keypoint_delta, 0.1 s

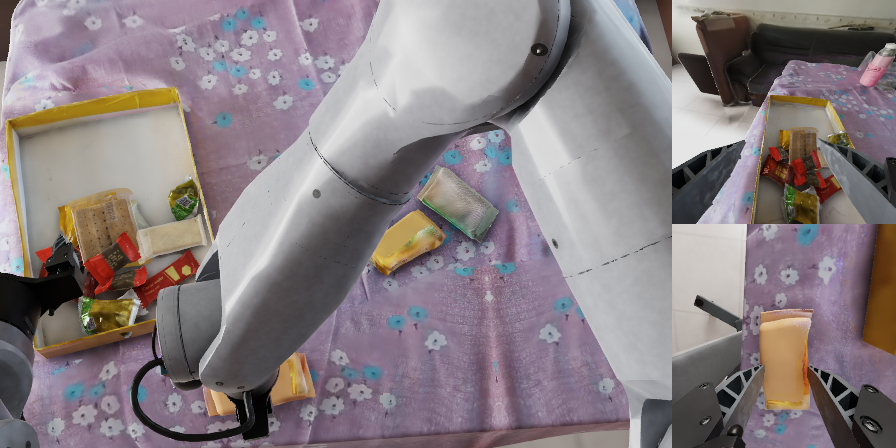R -90 788 127, 0 100 -1, -19 1 98, 42. L -320 657 235, -21 58 78, 96 -4 29, 83. Camera 825, 0 93 38, 100 0 0

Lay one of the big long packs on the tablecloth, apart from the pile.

R500507500499500507501500496
